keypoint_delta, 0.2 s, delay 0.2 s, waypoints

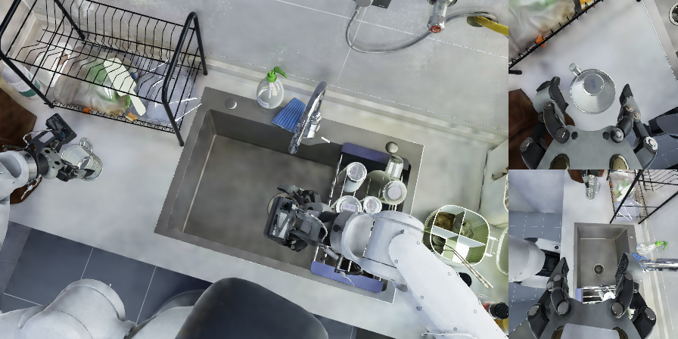R 41 845 150, -74 59 33, 31 -14 94, 90. L -450 1073 332, 42 81 41, 70 0 -72, 98. Camera 1173, 0 96 27, 100 0 0

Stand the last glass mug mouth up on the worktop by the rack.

R500500500498501496502500504 L499492498502502496496502503
